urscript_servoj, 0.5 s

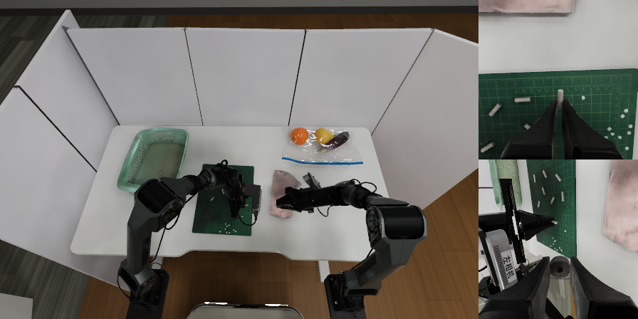R joints 1 96 -37 73 55 -47, 256 -119 120, 9 80 -60, -8 -59 -80, 21. L joints -38 117 -72 -13 42 65, 282 17 48, -1 -22 -97, -99 11 -2, 5. Camera -131 -2 993, 54 3 -84, 3 -100 -2
servoj([0.0125, 1.6741, -0.6441, 1.2754, 0.9530, -0.8149]) # right
rq_move(202) # right
servoj([-0.6617, 2.0467, -1.2554, -0.2233, 0.7270, 1.1427]) # left
rq_move(243) # left

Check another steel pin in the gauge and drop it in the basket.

rq_move(255) # right
servoj([-0.6538, 2.0050, -1.1918, -0.6406, 0.6186, 1.7983]) # left
rq_move(255) # left
